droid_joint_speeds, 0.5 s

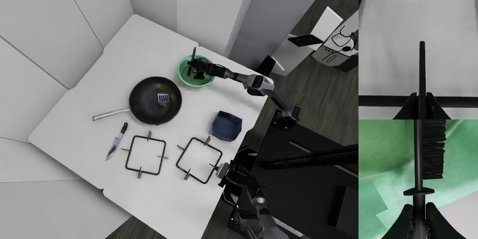R joints 1 148 -134 -42 39 -94, 662 -358 102, 68 -38 -63, 70 59 40, 11. L joints -61 74 -26 61 39 -106, 219 165 103, 60 -2 -80, -2 -100 1, 4. Camera 375 299 1095, 16 -26 -95, -86 -51 0

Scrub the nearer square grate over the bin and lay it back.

[0.00, 0.00, 0.00, 0.00, 0.00, 0.00, 1.00, 0.00, 0.00, 0.00, 0.00, 0.00, 0.01, 1.00]
